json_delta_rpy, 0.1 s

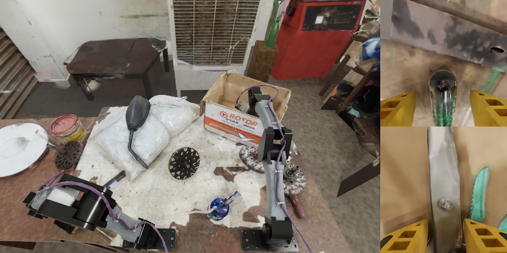R 577 -239 33, 30 -1 -95, 56 -81 18, 34. L 64 518 17, -1 -1 -100, 89 -45 0, 55. Camera -106 60 840, 62 2 -78, 2 -100 -1

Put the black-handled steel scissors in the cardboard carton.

{"right": {"position": {"x": 0.1, "y": -0.9, "z": -0.5}, "rotation": {"roll": 0.0, "pitch": 0.3, "yaw": 0.0}, "grip": 0.56}, "left": {"grip": 0.16}}
